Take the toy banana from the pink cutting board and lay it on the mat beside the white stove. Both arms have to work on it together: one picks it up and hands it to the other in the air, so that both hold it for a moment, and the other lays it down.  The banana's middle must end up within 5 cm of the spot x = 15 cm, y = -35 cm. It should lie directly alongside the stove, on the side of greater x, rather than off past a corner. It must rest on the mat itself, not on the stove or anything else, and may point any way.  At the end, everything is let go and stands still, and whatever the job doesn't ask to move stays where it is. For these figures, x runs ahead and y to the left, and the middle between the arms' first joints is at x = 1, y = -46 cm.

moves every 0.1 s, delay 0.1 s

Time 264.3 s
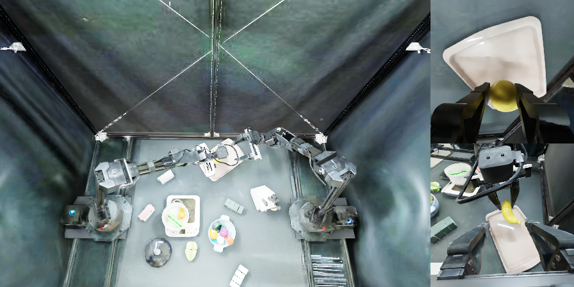C563 R529767370412542478473494596062 L506787367536590524471486595028

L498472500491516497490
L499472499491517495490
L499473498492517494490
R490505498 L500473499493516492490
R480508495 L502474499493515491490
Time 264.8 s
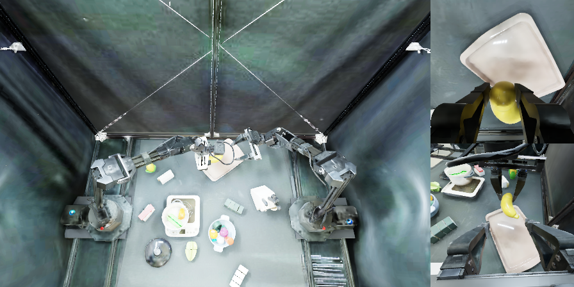C563 R529767370412542478473494596062 L503780366540592502499499600021

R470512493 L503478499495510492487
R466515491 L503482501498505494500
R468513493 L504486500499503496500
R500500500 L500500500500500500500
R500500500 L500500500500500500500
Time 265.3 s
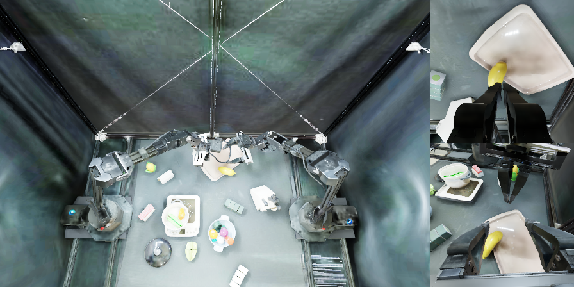C563 R519771367412542478473494596062 L503777366544589492512504599000

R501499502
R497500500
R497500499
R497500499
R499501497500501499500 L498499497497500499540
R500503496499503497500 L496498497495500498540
